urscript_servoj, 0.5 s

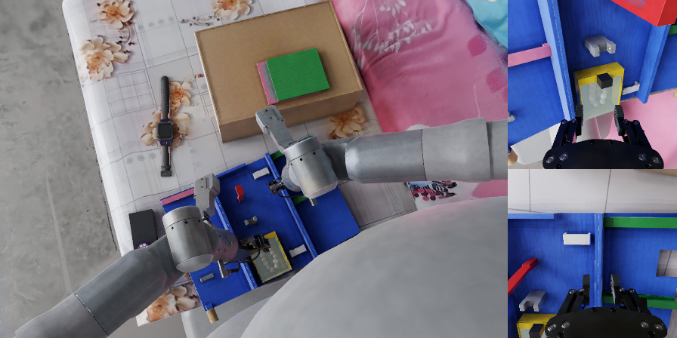R joints 47 29 -96 -89 119 20 -58, 335 -84 55, 17 5 -98, 12 -99 -3, 25. L joints -28 37 77 -100 -128 25 54, 217 23 76, -11 -37 -92, 6 -93 37, 38. Camera 130 51 1026, 25 -8 -96, -31 -95 0
servoj([0.8287, 0.5110, -1.6770, -1.5520, 2.0714, 0.3462, -1.0123]) # right
rq_move(162) # right
servoj([-0.4832, 0.6393, 1.3386, -1.7473, -2.2263, 0.4347, 0.9455]) # left
rq_move(115) # left

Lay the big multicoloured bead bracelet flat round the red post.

servoj([0.7712, 0.9459, -1.6563, -1.7979, 1.8280, 0.3460, -0.8137]) # right
rq_move(160) # right
servoj([-0.6304, 0.6971, 1.2841, -1.6492, -2.1312, 0.6700, 0.9738]) # left
rq_move(108) # left
